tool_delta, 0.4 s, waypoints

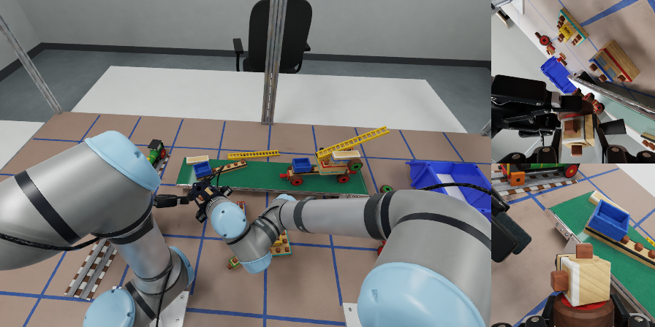R -110 733 496, -25 71 66, 70 -34 63, 51. L -194 719 483, 97 20 16, -25 71 66, 34. Camera 897, 1 74 67, 100 -1 0

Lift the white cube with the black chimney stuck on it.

R499500501500500500460 L500500504500500500510
